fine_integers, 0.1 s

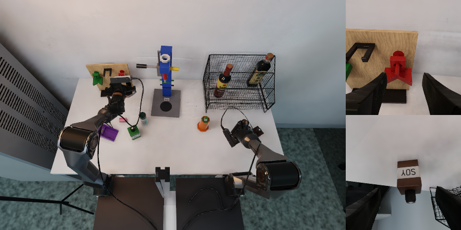R 222 -403 102, 25 -56 -79, 92 40 1, 80. L 478 241 194, 93 5 -36, 5 -100 1, 49. Camera -110 0 965, 46 -2 -89, 0 -100 2
22244,-40293,10224,13997,21274,-4661,7955,47822,24133,19394,-25701,-754,-17627,4939

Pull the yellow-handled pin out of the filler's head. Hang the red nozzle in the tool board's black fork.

22899,-39184,11820,13461,20937,-3288,8032,46048,20792,21369,-25408,-555,-18262,4968
